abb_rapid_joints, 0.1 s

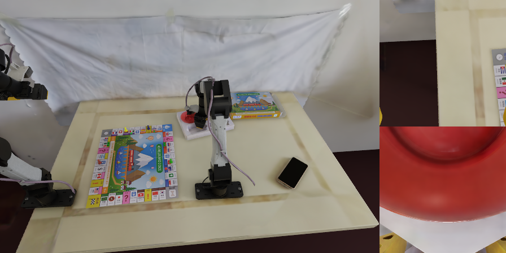R joints 4 124 91 -58 1 -57, 401 -324 20, -2 -1 -100, 87 -48 -1, 59. L joints 12 76 99 -83 7 11, 275 390 328, 52 0 -85, -1 -100 0, 94. Camera -437 -198 863, 70 -4 -72, -5 -100 1
T_ROB_R: MoveAbsJ [3.9,124.2,91.0,-58.2,0.8,-57.0], vmax, fine, tool0;
T_ROB_R: g_MoveTo 58.9;
T_ROB_L: MoveAbsJ [12.2,75.6,98.8,-82.7,6.8,11.3], vmax, fine, tool0;
T_ROB_L: g_MoveTo 94.0;

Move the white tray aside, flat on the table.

T_ROB_R: MoveAbsJ [3.8,123.9,89.9,-57.0,0.6,-56.6], vmax, fine, tool0;
T_ROB_R: g_MoveTo 57.7;
